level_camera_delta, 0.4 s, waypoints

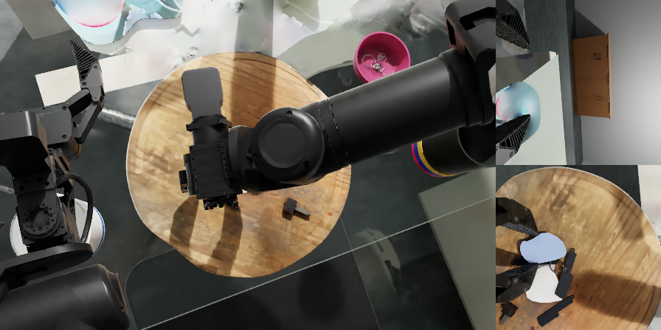R 71 824 79, 9 100 2, 98 -9 16, 45. L -177 648 238, -21 24 95, 98 1 21, 95. Camera 867, 15 98 12, 99 -15 0

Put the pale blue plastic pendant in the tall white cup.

R507446522512463514492
